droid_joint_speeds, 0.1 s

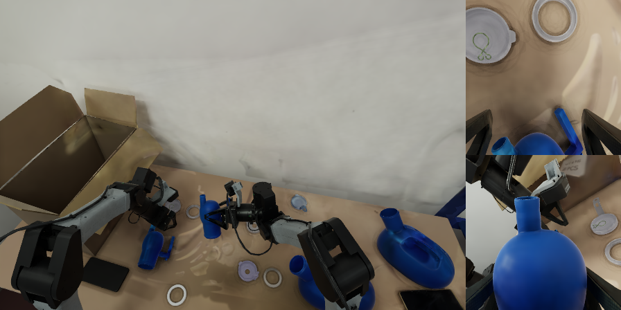R joints 25 114 60 37 -58 23, 370 18 159, 10 98 -16, 77 -18 -62, 66. L joints -11 110 79 -45 14 19, 394 189 74, 19 -28 -94, -55 -82 14, 80. Camera -42 -52 864, 69 0 -73, 0 -100 0

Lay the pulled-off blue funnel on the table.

[0.17, -0.02, -0.43, 0.44, 0.69, 0.50, 0.75, -0.14, -0.70, -0.79, 1.07, 0.32, 0.28, 0.18]
